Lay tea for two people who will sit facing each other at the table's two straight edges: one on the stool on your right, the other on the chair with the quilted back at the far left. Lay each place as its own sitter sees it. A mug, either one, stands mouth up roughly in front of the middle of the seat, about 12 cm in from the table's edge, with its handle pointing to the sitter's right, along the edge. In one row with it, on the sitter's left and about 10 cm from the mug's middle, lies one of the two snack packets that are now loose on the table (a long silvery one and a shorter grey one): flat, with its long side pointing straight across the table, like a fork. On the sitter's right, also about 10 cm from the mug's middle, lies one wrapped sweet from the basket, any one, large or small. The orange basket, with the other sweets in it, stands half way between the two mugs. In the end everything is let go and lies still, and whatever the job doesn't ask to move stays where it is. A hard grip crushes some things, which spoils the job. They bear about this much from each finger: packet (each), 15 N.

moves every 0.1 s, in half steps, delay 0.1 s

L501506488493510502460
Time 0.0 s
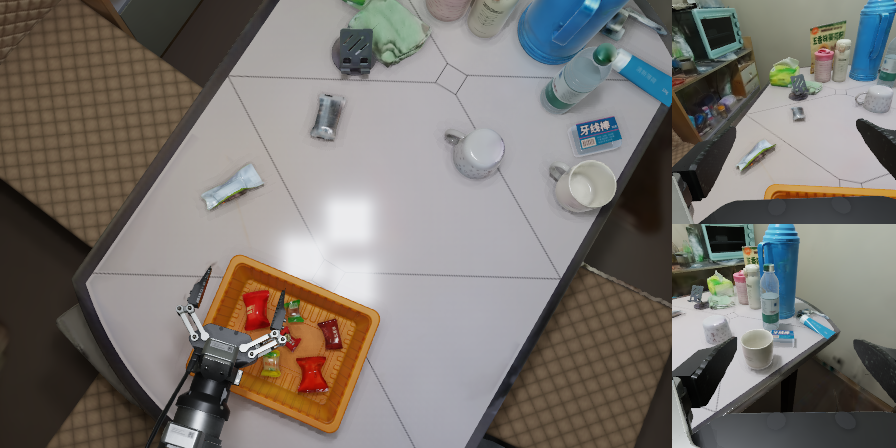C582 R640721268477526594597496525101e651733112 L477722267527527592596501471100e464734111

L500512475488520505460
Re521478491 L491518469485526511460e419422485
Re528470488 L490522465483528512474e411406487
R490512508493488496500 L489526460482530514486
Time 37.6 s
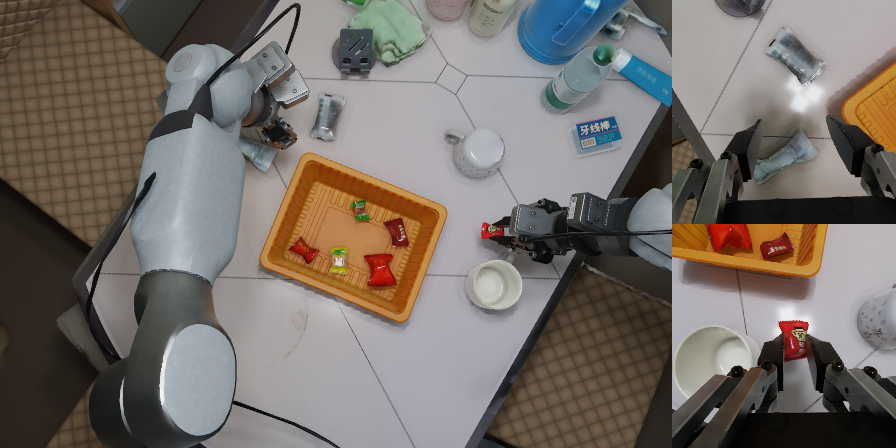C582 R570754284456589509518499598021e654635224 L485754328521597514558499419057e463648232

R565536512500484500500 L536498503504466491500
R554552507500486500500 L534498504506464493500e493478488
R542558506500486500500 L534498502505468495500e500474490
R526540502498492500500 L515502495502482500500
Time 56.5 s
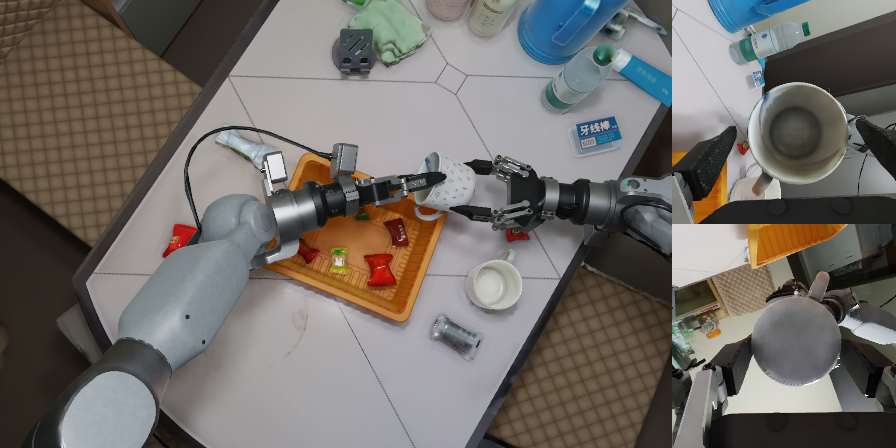C582 R548734299401506512487463408073e655662233 L544730303595516526521404484100e443658220

L516502502
L512500501e494518499
L506500501502500499460e493516496
L501496502501500496460
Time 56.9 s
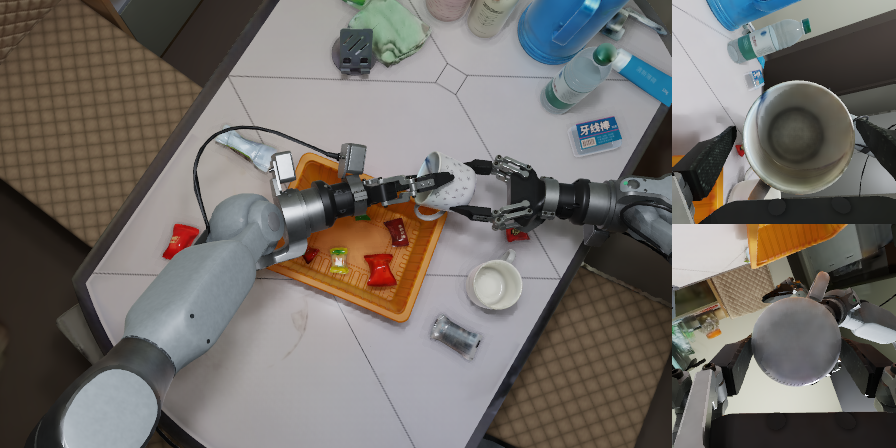C582 R548734299401506512487463408073e655662233 L546731303595516526521404483096e443659220

L500500502500500500464
L500500502500500500473
L500498502500500500473
L500500502500500500473
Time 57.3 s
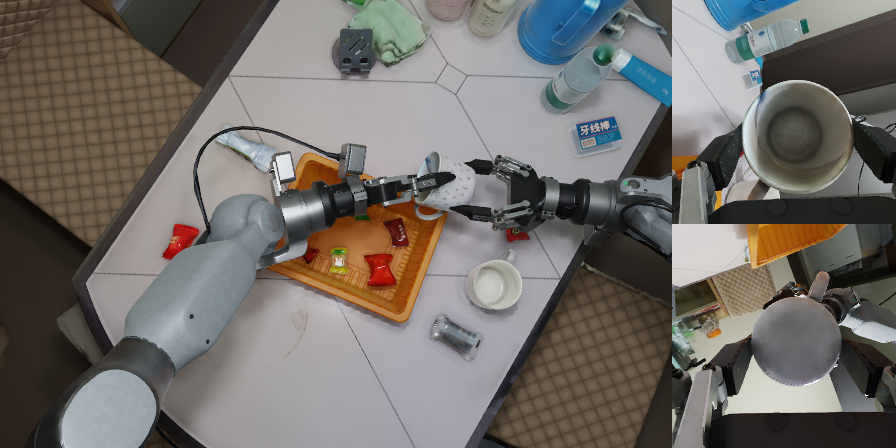C582 R548733299401506512486463408073e655662233 L547731303595515525520403483083e443660220

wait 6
R498500500500500500529
R498500500500500500529
R500500500500500500523
R500502500500500500506 L502496500
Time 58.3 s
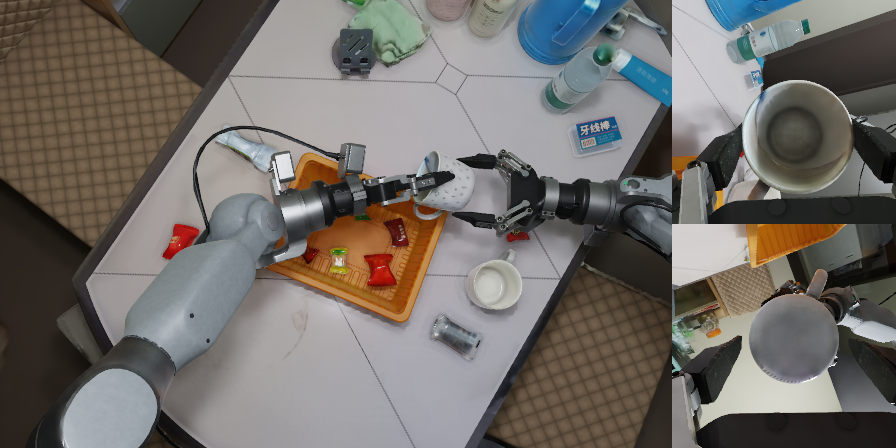C582 R547733299401506512487463408100e656662233 L546731303595516525520403483083e443660220

hold
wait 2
R524504495 L481490504
R547504493 L461482509
R568504492 L439482516501498502490
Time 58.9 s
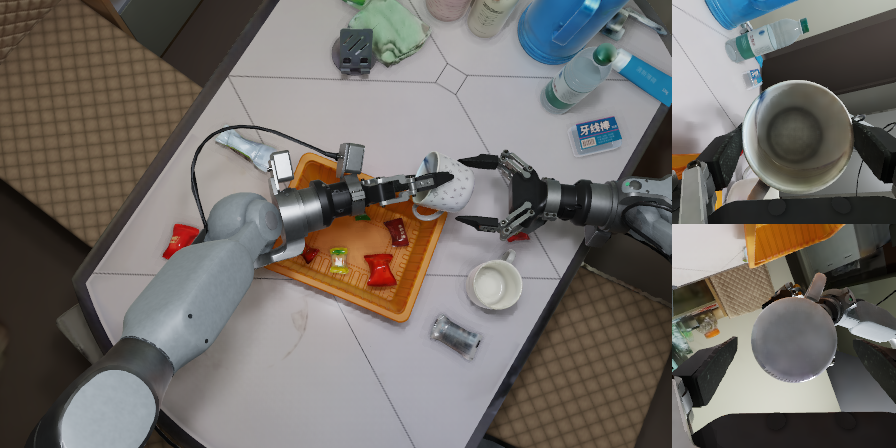C582 R550733298401506511487463408100e657662232 L545730303596515525520403484083e442660219

R571498488 L430488516502496507490
R571492486 L427494513502494517490
R569488486 L428498509502492525490
R566480483 L431500504502492527490e470466452
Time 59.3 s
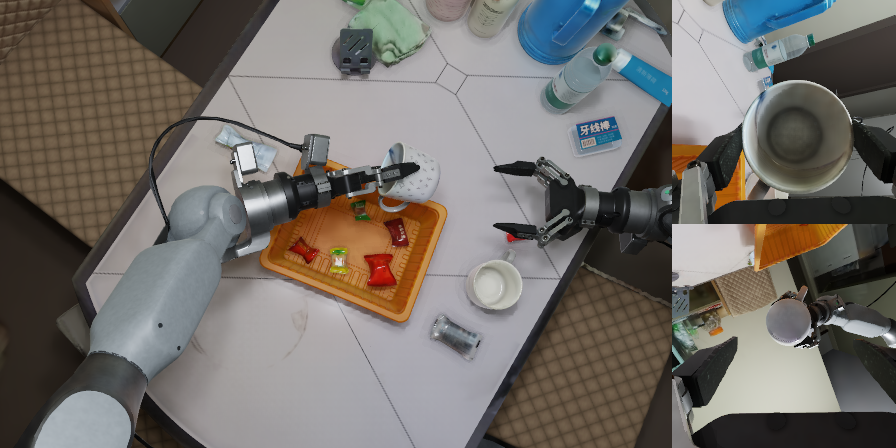C582 R563733295401506512487463408100e664661226 L531729306593523528529406484083e438656214

R566476481e546492455 L433504498501492529490e472468452
R560472481e544492455 L431506498501490531490
R553468484 L433504498503492532490
R527478490 L434506499503492530490
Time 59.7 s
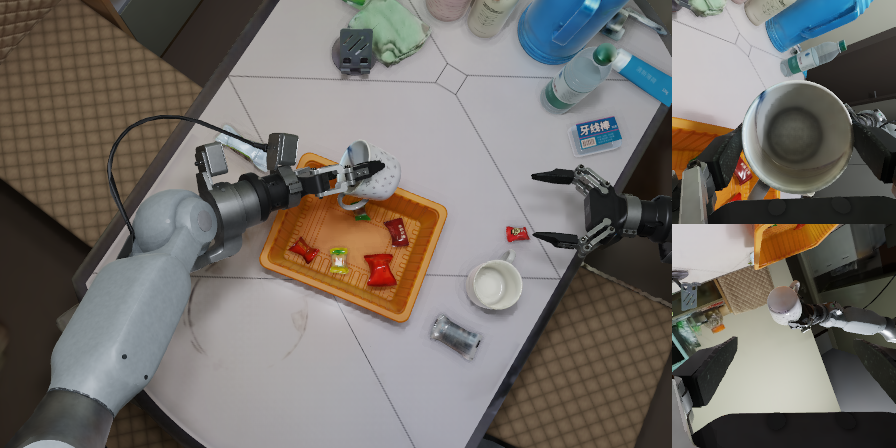C582 R577728291401506512487463408100e672659219 L515731306582545535552416485083e433649204

R509494498 L433508498501492529490
R499500498 L433508498501492531490e499460471
L432506500501490531490e504456474
L432508500503490532490
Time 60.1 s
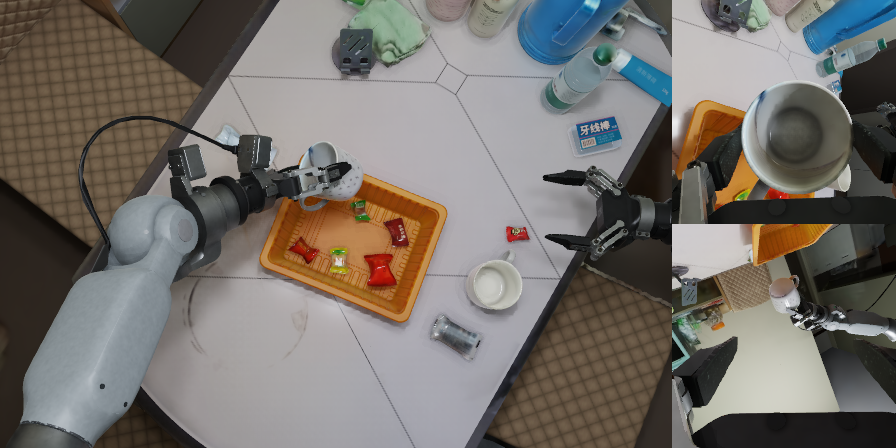C582 R578727291401506512487463408100e673658217 L503733306570560539568428488083e432643198

L433510498503492532490
L433510498501492531490
L432508500501492531490e513460487
L432508500503492532490e519456490
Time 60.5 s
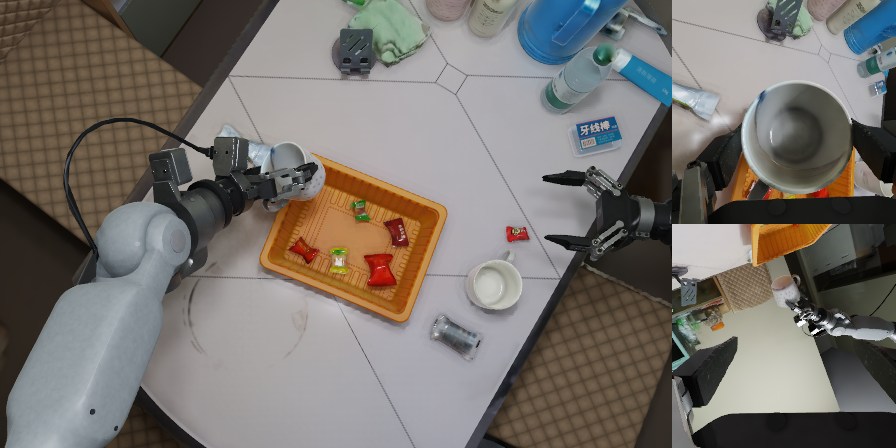C582 R578727291401506512487463408100e673658217 L489735307552573544583445493083e432637194

L428510499502490533490
L429514497500490533490
L433514498501492531490
L434518501503492532490
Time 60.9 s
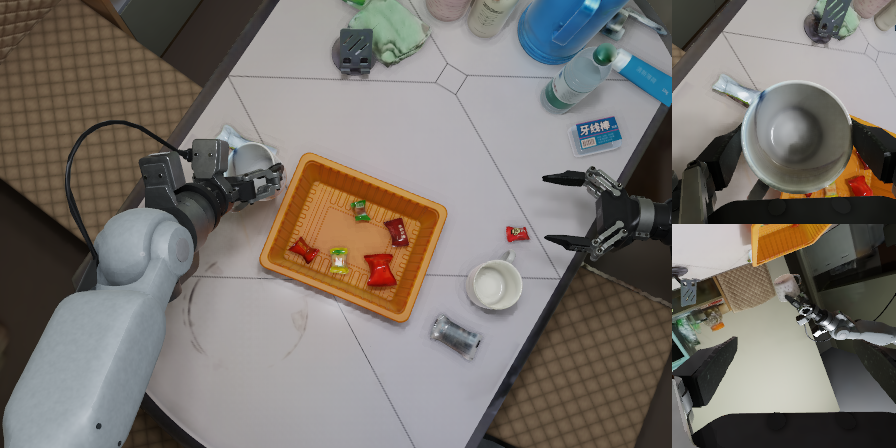C582 R578727291401506512487463408100e673658217 L473738307528583548595468499083e436629193

L433524498501492531490e526470512
L439532496501492531490e530474522
Re505508495 L439536498501492531490
Re507508496 L466530494500496518490
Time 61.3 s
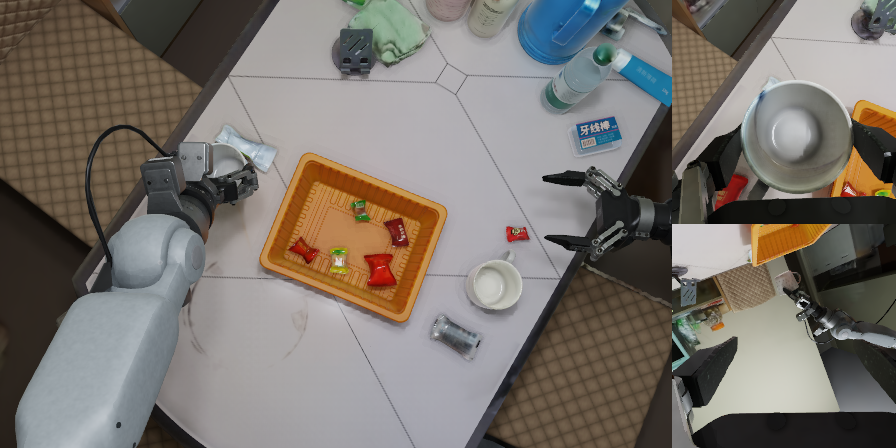C582 R578727291401506512487463408100e673658217 L462742307509586550599487504083e440626195

L477532494499498512490
L476534498500498510490
L476538496498496510490
L480528499498496508490
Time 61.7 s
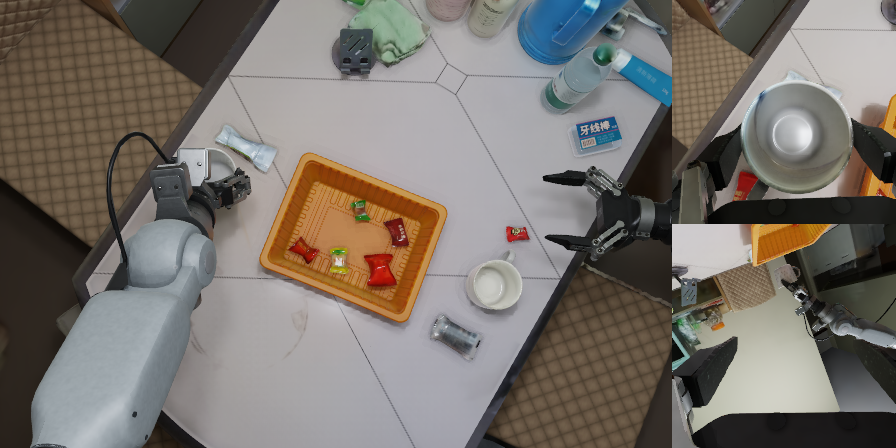C582 R578727291401506512487463408100e674659216 L457748307501587550600495506083e442626198

L487522501
L491518502e493514504
L491518502e491516502
L493516502
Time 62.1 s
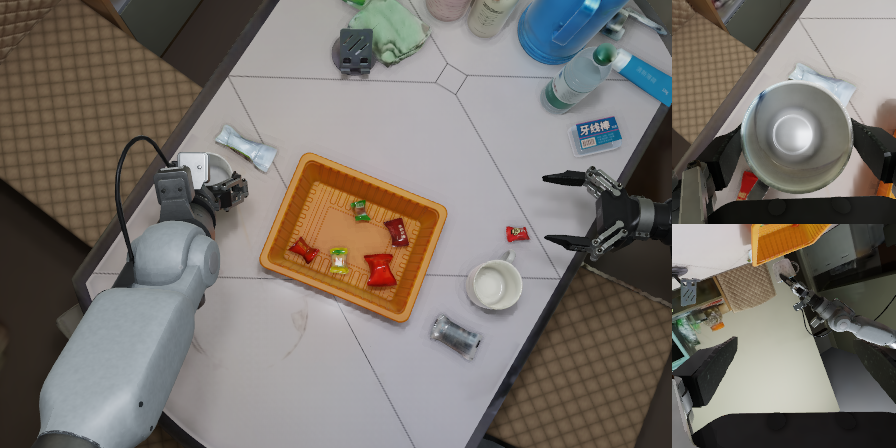C582 R578727291401506512487463408100e674659216 L456753306498587549600498507083e442628201

L493514502
L493514502
L493512502
L495506503
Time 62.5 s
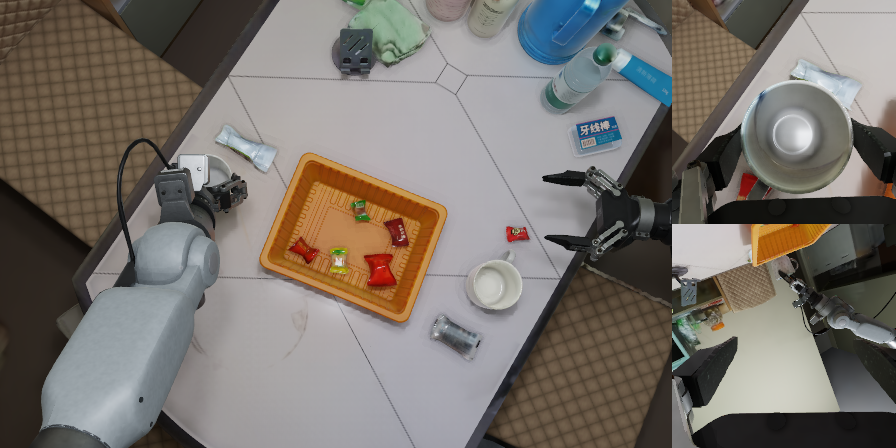C582 R578727291401506512487463408100e674659216 L455756306498587549600498507083e441630202

L495502503
L497500503
L497500503
L497498503
L496498501
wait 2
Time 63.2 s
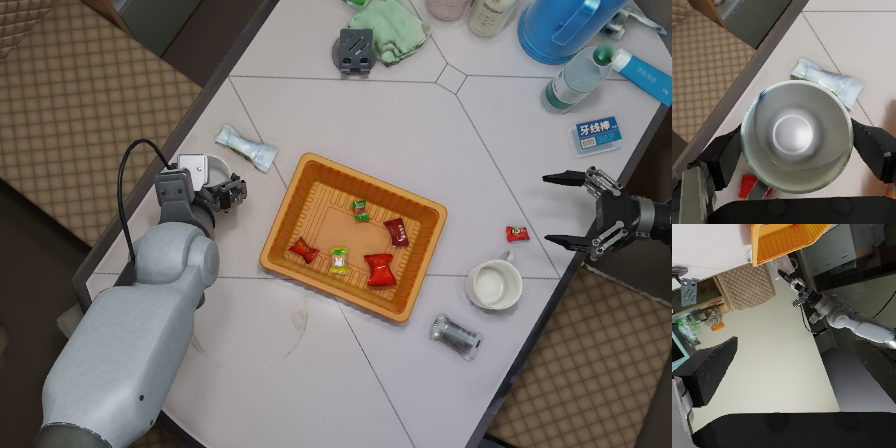C582 R578727291401506512487463408100e674659216 L455756307498587549600498507083e441630202

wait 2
L498518500
L500532500
L501536496
L502526500
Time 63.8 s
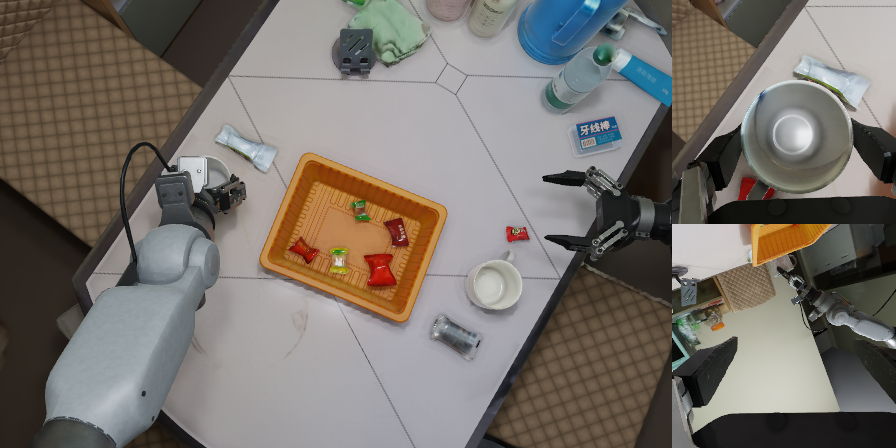C582 R578727291401506512487463408100e674659216 L454760307498587550600498508083e441632204

L503520503
L503518503
L504516501
L501510502
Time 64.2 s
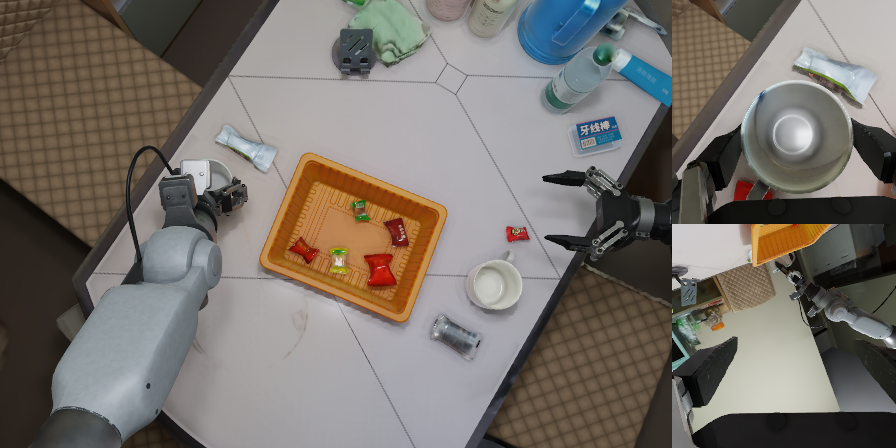C582 R578727291401506512487463408100e674659216 L454764307498587550600498508083e441634206

L502510500
L501512502
L504512501
L504508501502502500518
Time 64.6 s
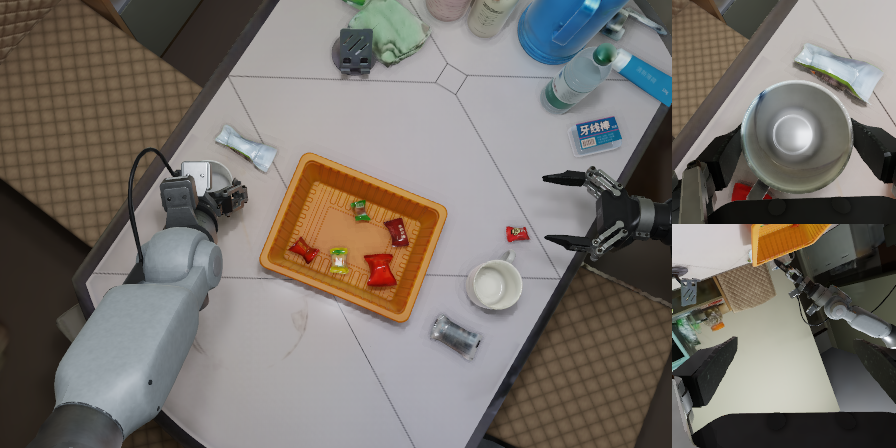C582 R578727291401506512487463408100e674659216 L454766306498587549600498508083e441635207

L503502503502502500518
L504502499498500500516
L503504495498500500506
L503504497e495506497
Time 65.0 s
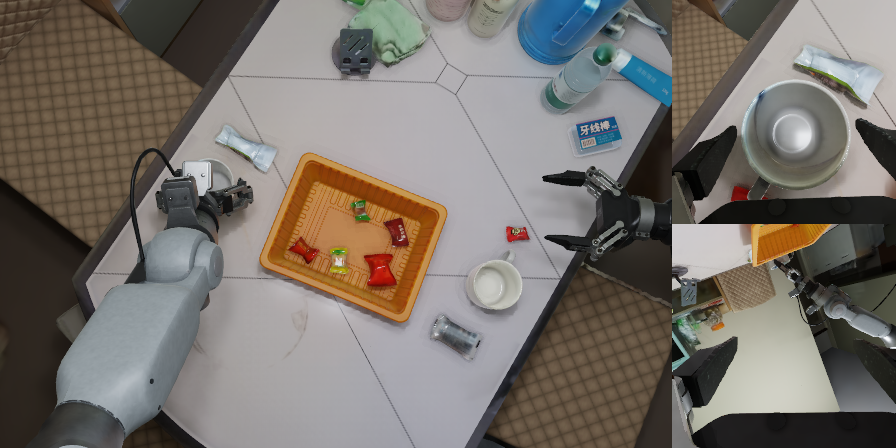C582 R578727291401506512487463408100e674659216 L454766307498586550600499507100e441636207

L501504496
L503504497
L502502499
hold
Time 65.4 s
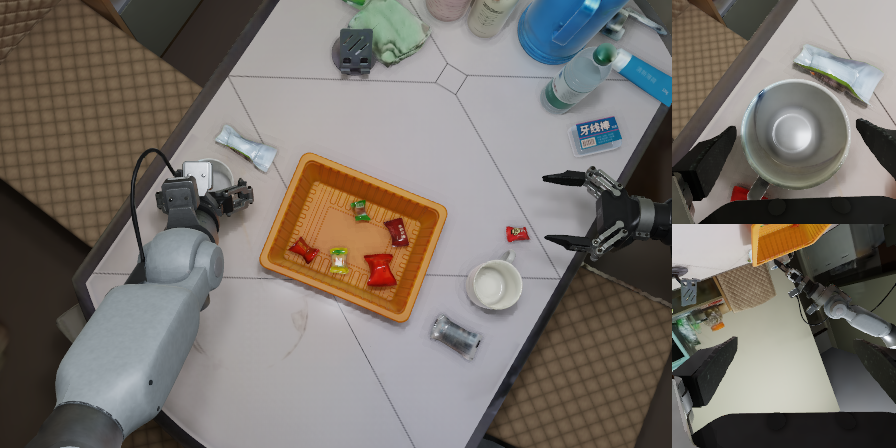C582 R578727291401506512487463408100e674659216 L454766307498586550600499507100e441636206

hold
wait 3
L499474498
L499448498
L494412490
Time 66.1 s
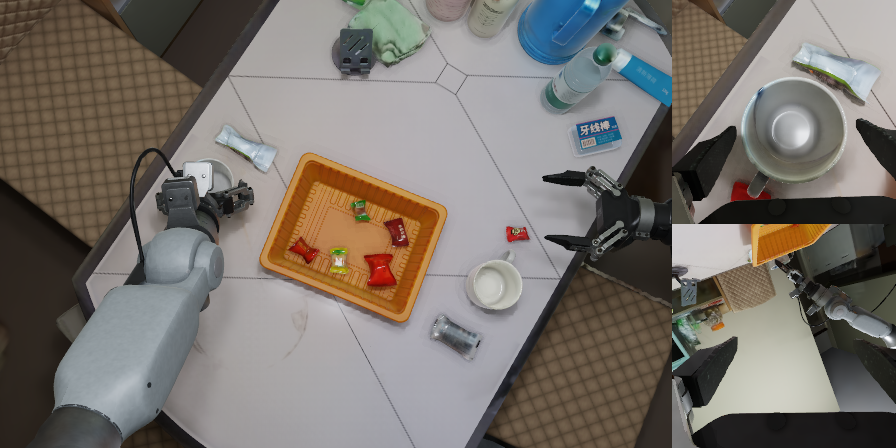C582 R578727291401506512487463408100e674659216 L454764306498587550600499507100e440634204

L489396477
L483394459
L478400445e465474389
L479424443e472484401
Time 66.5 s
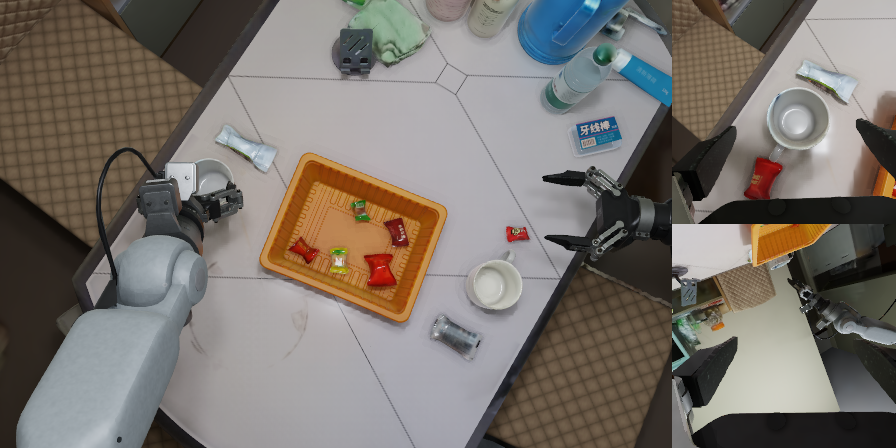C582 R578727291401506512487463408100e674659216 L451743298497587549600499507100e437626189

L486440456
L492468473
L498488491
hold
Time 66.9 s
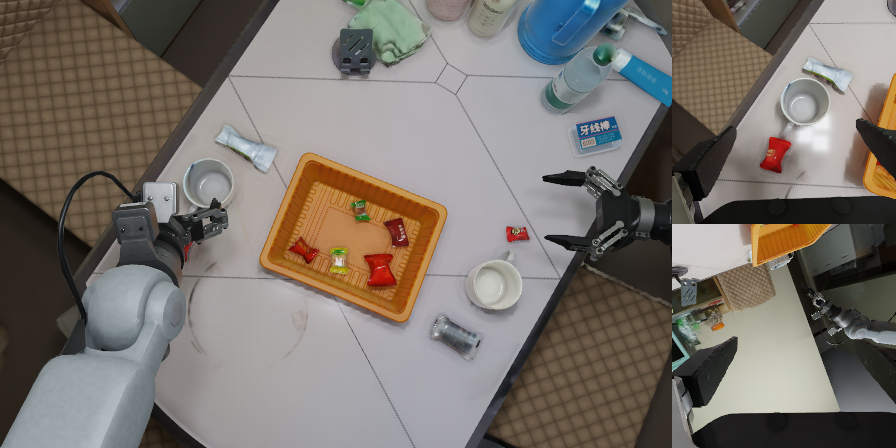C582 R578727291401506512487463408100e674659216 L449735293497586550600499507100e434624177

hold
hold
hold
hold
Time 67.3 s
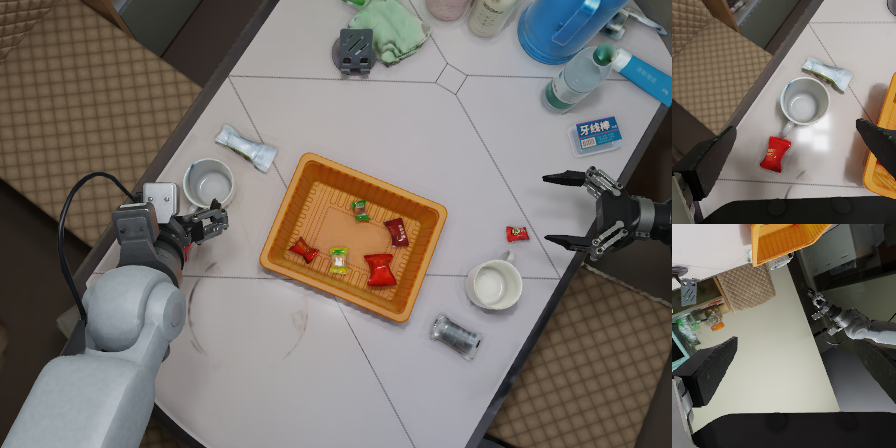C582 R578727291401506512487463408100e674659216 L449735293497586550600499507100e434624177

hold
hold
hold
hold
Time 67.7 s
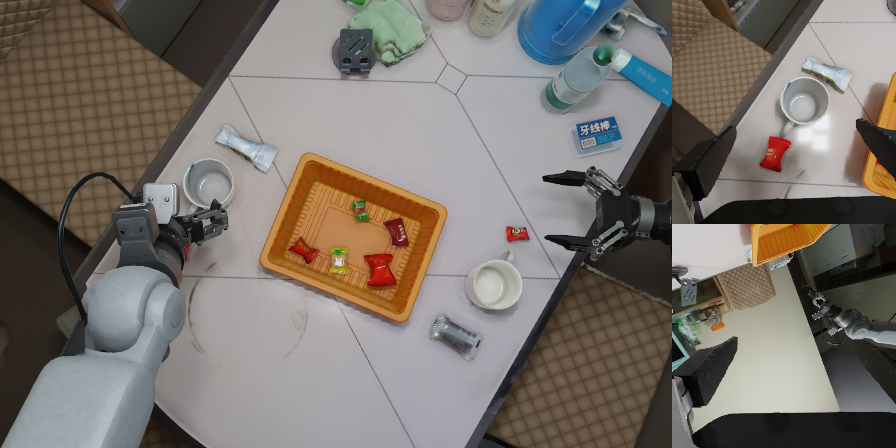C582 R578727291401506512487463408100e674659216 L449735293498587550600499507100e434624177

hold
hold
hold
hold
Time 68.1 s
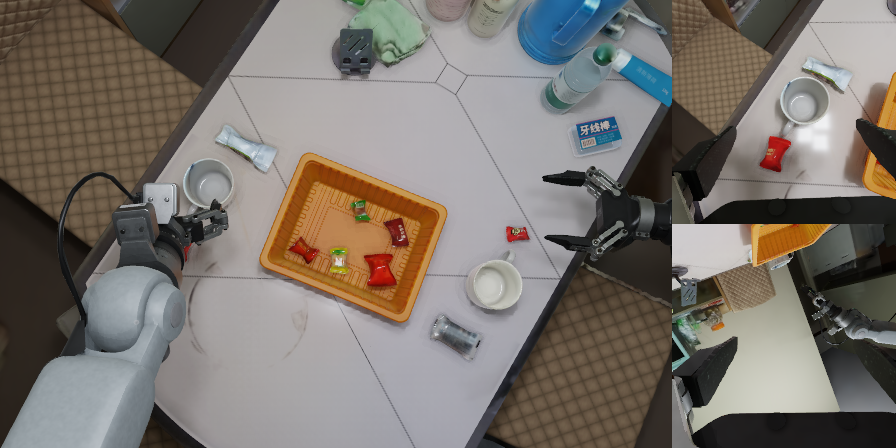C582 R578727291401506512487463408100e674659216 L449735293498587550600499507100e434624177

done
